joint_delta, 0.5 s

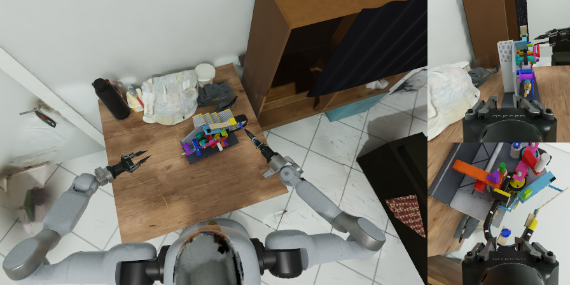R joints -61 21 -9 108 -57 -5 17, 533 -211 192, 83 55 -7, -17 38 91, 33. L joints 67 -3 6 -91 -66 -30 42, 461 289 173, 51 -82 -25, -86 -49 -13, 30. Camera 78 -21 1264, 36 -2 -93, -8 -100 -1

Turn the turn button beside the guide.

R542549490478480517465501 L500500500500500500500499
